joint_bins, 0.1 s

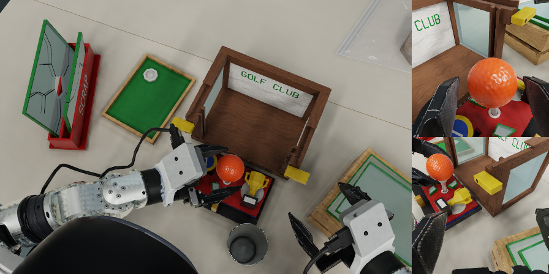R joints -13 -46 -10 -26 31 41 51, 278 -123 112, 49 76 -42, 84 -54 0, 83. L joints -15 43 -28 -37 -36 28 3, 272 18 82, 68 -68 -26, -71 -71 1, 59. Camera 99 -34 681, 32 17 -93, 46 -89 0

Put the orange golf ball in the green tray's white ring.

128 128 128 128 128 128 128 255 128 128 128 128 129 128 128 104
